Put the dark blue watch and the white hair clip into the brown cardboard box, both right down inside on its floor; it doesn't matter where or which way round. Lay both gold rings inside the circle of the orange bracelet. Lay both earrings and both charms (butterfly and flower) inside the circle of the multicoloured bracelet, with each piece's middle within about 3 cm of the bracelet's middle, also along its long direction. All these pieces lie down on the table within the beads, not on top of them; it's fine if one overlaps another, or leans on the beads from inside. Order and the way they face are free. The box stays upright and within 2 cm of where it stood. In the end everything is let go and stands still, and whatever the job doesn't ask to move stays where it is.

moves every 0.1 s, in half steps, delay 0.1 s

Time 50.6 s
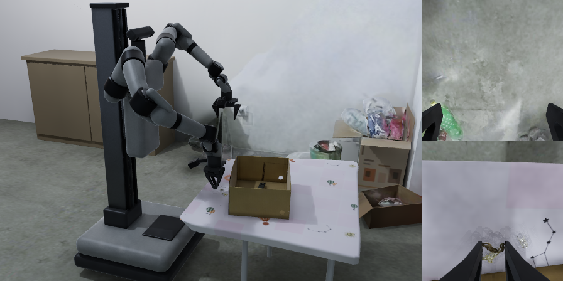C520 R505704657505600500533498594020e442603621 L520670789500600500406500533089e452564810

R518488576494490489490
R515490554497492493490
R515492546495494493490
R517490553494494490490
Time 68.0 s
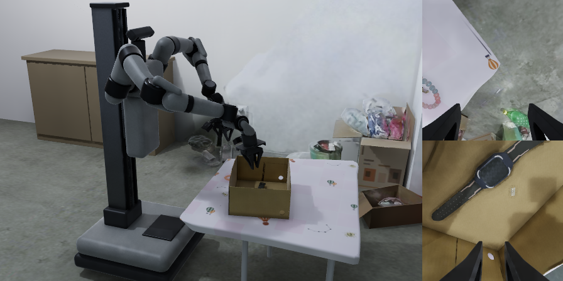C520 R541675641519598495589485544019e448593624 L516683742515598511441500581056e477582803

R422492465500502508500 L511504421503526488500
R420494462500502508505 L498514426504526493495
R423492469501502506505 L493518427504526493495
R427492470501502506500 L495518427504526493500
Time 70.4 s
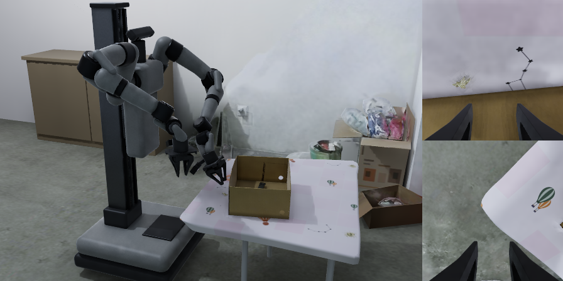C520 R472671615501600500591499541027e399570620 L513701662546587483535499594037e502610747

R497498505 L495504466498510498500
R497498503 L497502477498506498500
L499506484
L503510488
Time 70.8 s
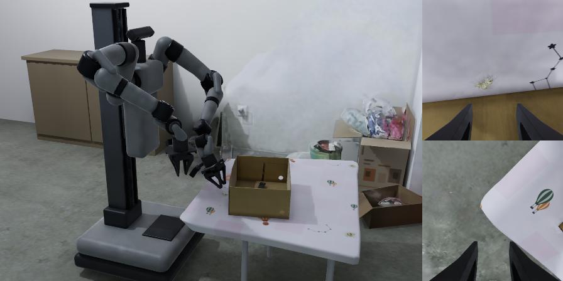C520 R472671616501600500591499542027e399570620 L512702656546586480541499591037e501612743

L504512493500502500500
L502508492
L500508490
L500508490498504500500
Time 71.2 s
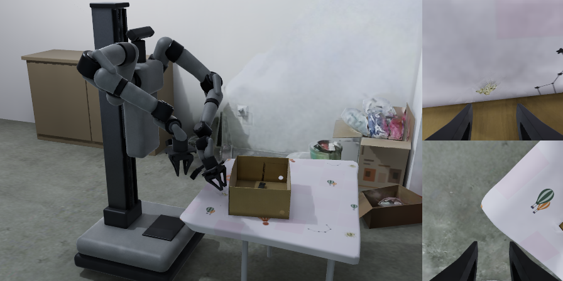C520 R472671616501600500591499542027e399570620 L513704655546586480541499591037e501613742

L502508490
L502506492
L499502496
L497498495
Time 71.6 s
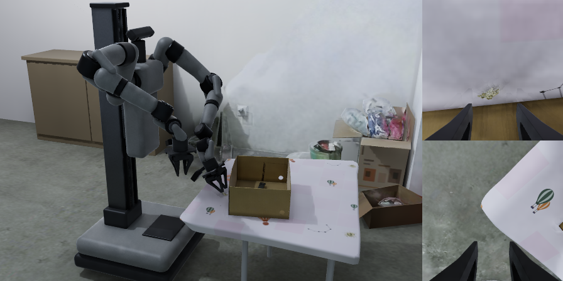C520 R472671616501600500591499542027e399570620 L513706655546586479542499591037e500614741

L497498495
L499498496
L499498496
L499498496
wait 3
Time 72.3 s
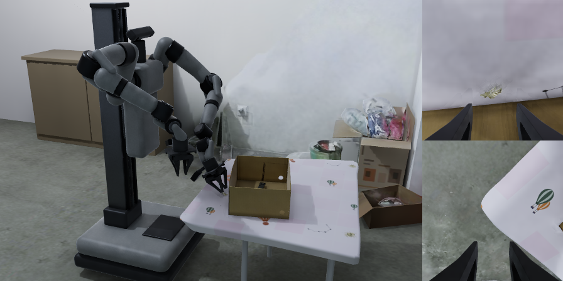C520 R472671616501600500591499542027e399570620 L513706654546586479543500591037e500614741

hold
L500508498
L501514496
L501514496
L500510498
L503510497
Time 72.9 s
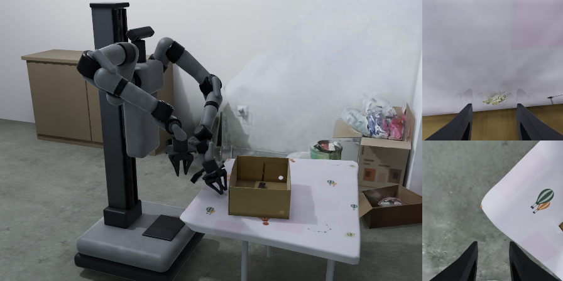C520 R472671616501600500591499542027e399570620 L513707653546586478543500590037e500615740

L504510499
L506510499
L506510499
L506508499
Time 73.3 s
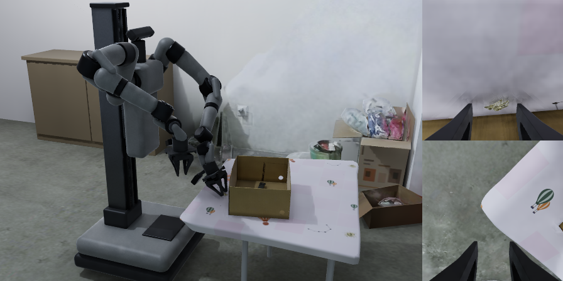C520 R472671616501600500591499542027e399570620 L514709653546586478543500590037e499616739

L502506500
L502504502
L502504502
L501504504
L502504502
L502504502
L502504502
L501504504
L502504502
L502502502
L501504504
L501504504
L499504504
L501500504
L501498504
L502498502502500500463
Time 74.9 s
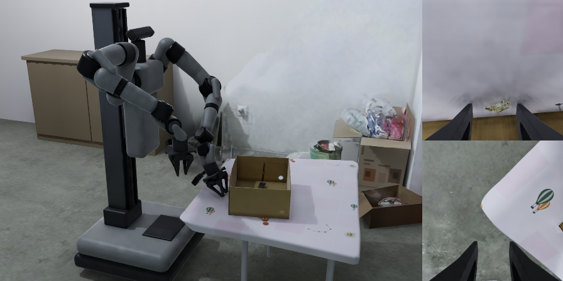C520 R472671616501600500591499542028e399570620 L514709652546586478543500590037e499617739

L502498502502500500463
L502498502500500500477
L503498503500498500489
L503498503500498498489
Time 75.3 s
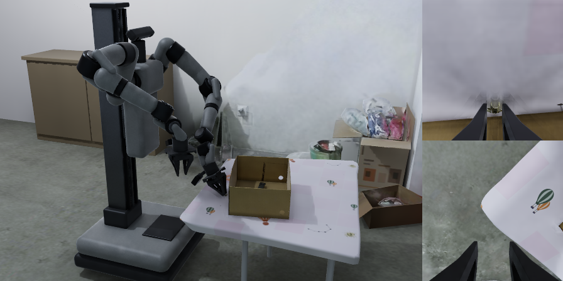C520 R472671616501600500591499542028e399570620 L514709652545586478544500590013e499617739

L502498502500500498489
hold
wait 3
L495490503
L493478505
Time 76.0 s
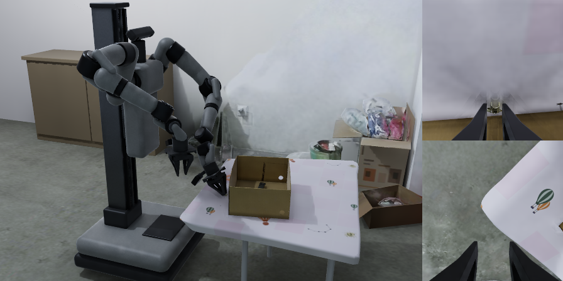C520 R472671616501600500591499542028e399570620 L513709652546586478543500590013e499616740

L495458532500496500490
L501446560500492500490
L514454577502492498490
L524466579502490498490
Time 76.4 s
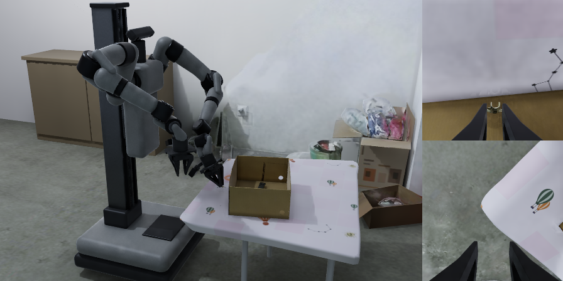C520 R472671616501600500591499542028e399570620 L511701659545586478541501591013e501611746

L523468575502490498490
L515476552502494498490
L516476550500494498490
L515474561500492500490
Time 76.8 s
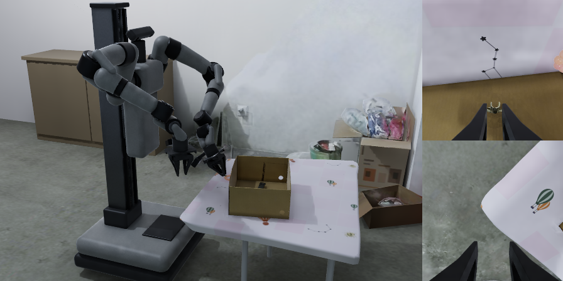C520 R472671616501600500591499542028e399570620 L514695671547586482536500593013e502603757

L515470571500492500490
L520476551500492498490
L522480550500494498490
L522482558500494500490
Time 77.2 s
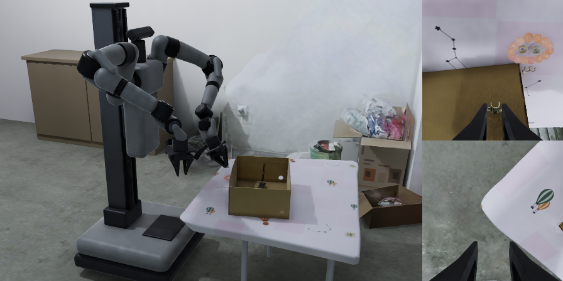C520 R472671616501600500591499542028e399570620 L517691682548586485531499595013e501597766

L525482573500492500490
L523488554500492500490
L527498547500494500490
L536506551498494500490
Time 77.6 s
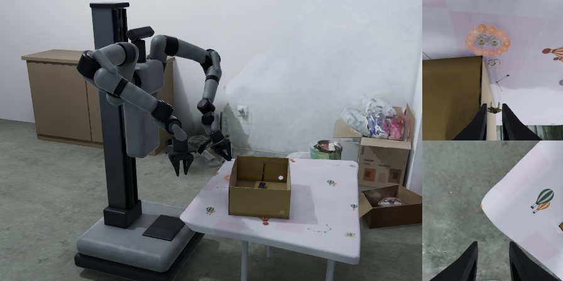C520 R472671616501600500591499542028e399570620 L521688694549586487526499597013e499591774

L545510565500494500490
L534510550
L538514543502494500490
L542520542500494500490
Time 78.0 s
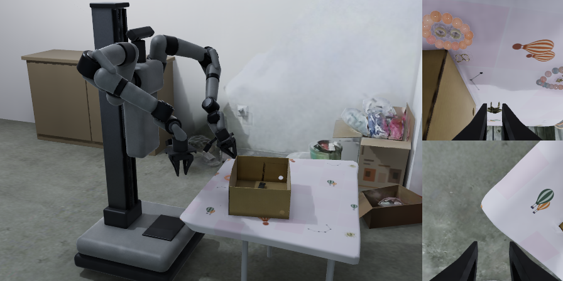C520 R472671616501600500591499542028e399570620 L528690704550586489522500598013e496589779

L552526552500492500490
L539520539500494500490
L535522534500494502490
L541528536500494502490
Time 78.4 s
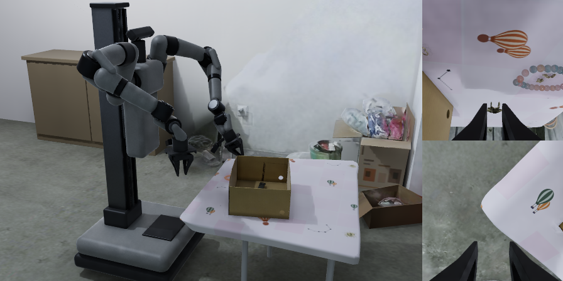C520 R472671616501600500591499542028e399570620 L537693712551586491518499598012e496590781

L553532546500492500490
L535526536500494502490
L525524526500496502490
L526522520500496502490
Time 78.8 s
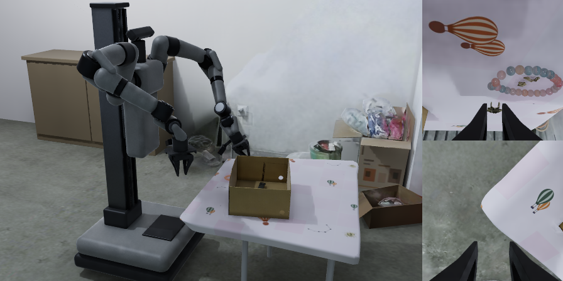C520 R472671616501600500591499542028e399570620 L545698719551586494513499599012e496592782

L528524522500496502490
L519520514500496502490
L509514504
L506514499
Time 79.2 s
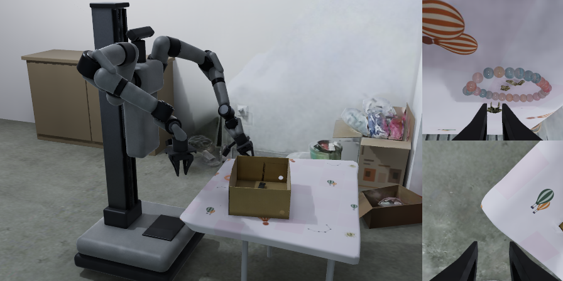C520 R472671616501600500591499542028e399570620 L550701725551586496509499600012e496594782

L509514498
L507516497
L503514497
L503512495
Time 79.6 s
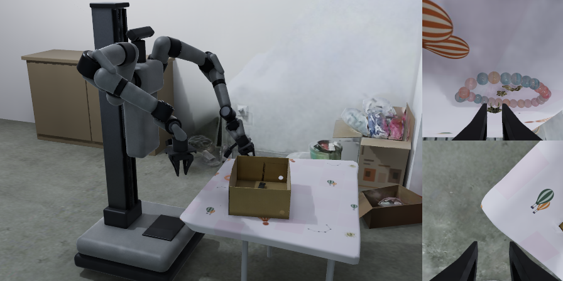C520 R472671616501600500591499542028e399570620 L551704725551586497509499600012e496596781

L507510497
L507510495
L503510495
L501508494
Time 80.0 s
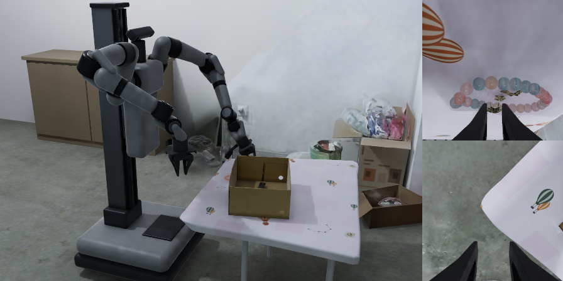C520 R472671616501600500591499542028e399570620 L553705726551586497508499600012e497597780

L499504494
L499502494
L499500494
L499500494
L499502494
L501502494
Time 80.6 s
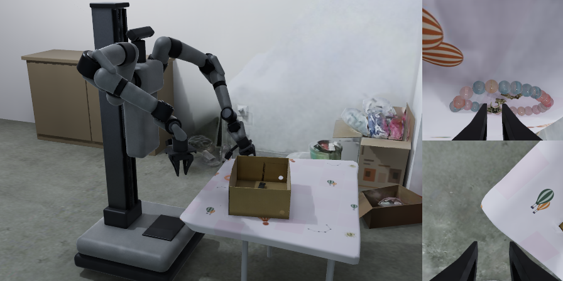C520 R472671616501600500591499542028e399570620 L553706726551586496509499600012e497598780

hold
hold
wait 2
L500500500500500500514
L500500500500500500509
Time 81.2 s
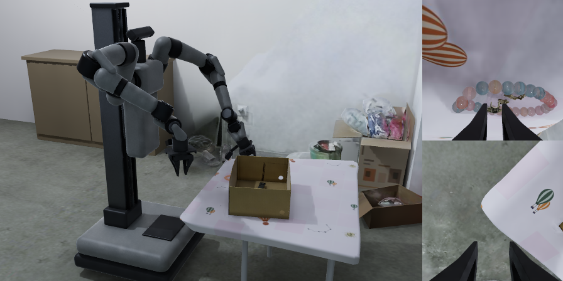C520 R472671616501600500591499542028e399570620 L553706725551586496509499600013e497598780

L498500500500500500508
hold
hold
hold
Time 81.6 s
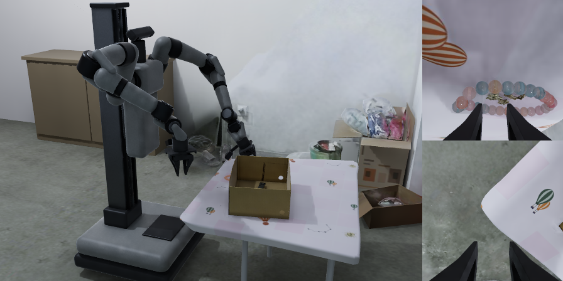C520 R472671616501600500591499542028e399570620 L553706725551586496509499600021e497598780

L493486496499496504500
L485472495499494506500
L482472488497484514500
L495476493496474520500
L494486489495472523500
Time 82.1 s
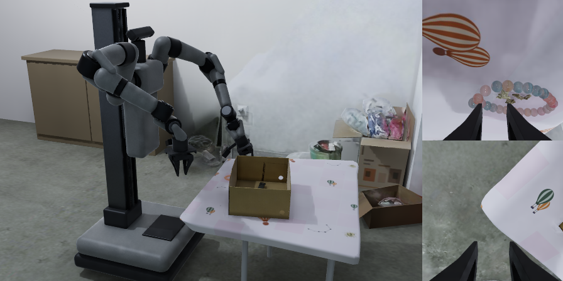C520 R472671616501600500591499542028e399570620 L549704723544590497502502600021e497596781

L491492486497472524500
L489496485496470526500
L488498481496472528500
L483500484496472528506
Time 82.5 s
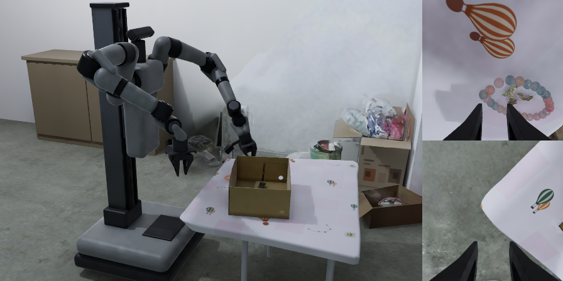C520 R472671616501600500591499542028e399570620 L548701720528596501481505598021e498596779

L483500484496472526506
L483500484496472526505
L487500485496470528500
L485500482492470527500
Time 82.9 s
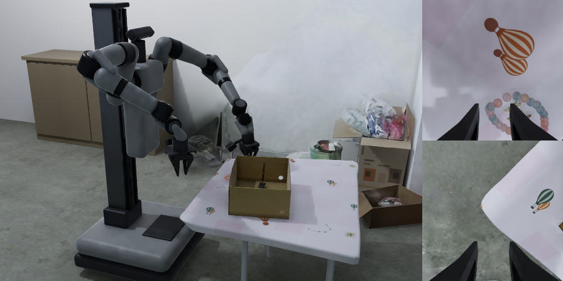C520 R472671616501600500591499542028e399570620 L545700716510599501462503592026e499599778

L484500480491470525500
L480502479489470522500
L482504480487470522500
L484504480487470522505
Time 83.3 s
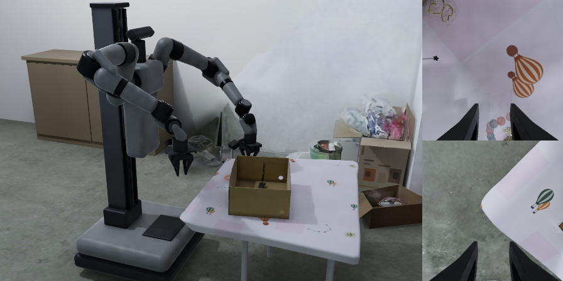C520 R472671616501600500591499542028e399570620 L542700711494600493444502583026e500602777

L484506480487470524505
L485506482483470521500
L485508482482470517500
L487508485479470514500
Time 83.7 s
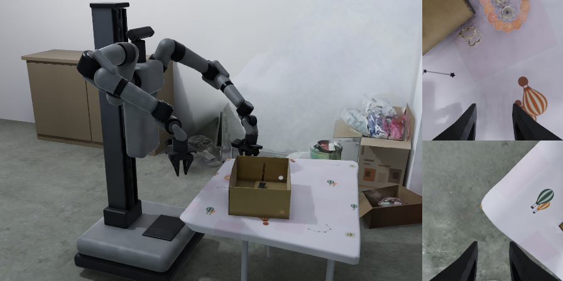C520 R472671616501600500591499542028e399570620 L539700706483596479428502569030e499606778

L488506487479470514500
L488506487479470514500
L487508485479470514500
L487508485477470513500
